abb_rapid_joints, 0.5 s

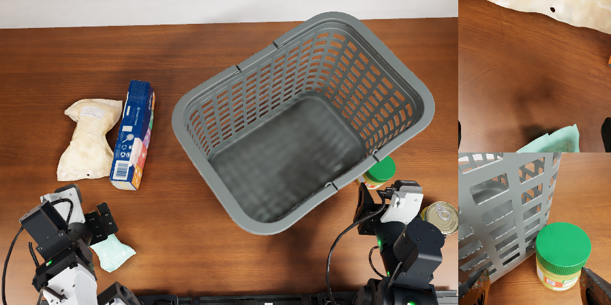R joints -11 10 7 -22 -8 0, 229 -269 132, 91 -4 -40, -7 -100 -6, 61. L joints 35 53 17 -23 8 12, 199 358 52, 52 19 -83, 36 -93 1, 95. Camera 24 34 895, 36 0 -93, -2 -100 -1
T_ROB_R: MoveAbsJ [-11.2,9.6,7.4,-22.4,-7.8,0.1], vmax, fine, tool0;
T_ROB_R: g_MoveTo 61.3;
T_ROB_L: MoveAbsJ [35.3,52.6,17.3,-22.6,7.9,12.4], vmax, fine, tool0;
T_ROB_L: g_MoveTo 94.8;

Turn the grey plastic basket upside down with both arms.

T_ROB_R: MoveAbsJ [-24.2,19.5,12.1,-16.1,-21.4,-16.4], vmax, fine, tool0;
T_ROB_R: g_MoveTo 60.4;
T_ROB_L: MoveAbsJ [9.7,31.6,27.7,-39.7,-1.4,-23.0], vmax, fine, tool0;
T_ROB_L: g_MoveTo 60.5;
